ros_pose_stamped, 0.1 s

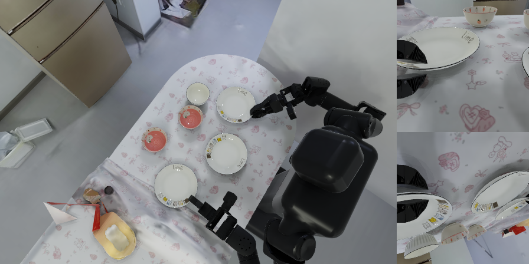R 314 -233 33, 54 70 -46, 64 0 77, 16. L 338 284 32, 76 -7 -64, -64 6 -76, 17. Camera 285 313 1278, 16 -24 -96, -84 -55 0
right_pose: {position: {x: 0.3140, y: -0.2326, z: 0.0333}, orientation: {x: 0.477, y: 0.707, z: 0.521, w: 0.034}}
right_gripper: {position: 0.0164}
left_pose: {position: {x: 0.3384, y: 0.2841, z: 0.0324}, orientation: {x: -0.612, y: 0.669, z: -0.312, w: 0.284}}
left_gripper: {position: 0.0166}

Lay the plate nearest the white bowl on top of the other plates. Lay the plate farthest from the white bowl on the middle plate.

right_pose: {position: {x: 0.3153, y: -0.2310, z: 0.0315}, orientation: {x: 0.476, y: 0.707, z: 0.521, w: 0.034}}
right_gripper: {position: 0.0000}
left_pose: {position: {x: 0.3407, y: 0.2842, z: 0.0314}, orientation: {x: -0.612, y: 0.669, z: -0.312, w: 0.284}}
left_gripper: {position: 0.0000}
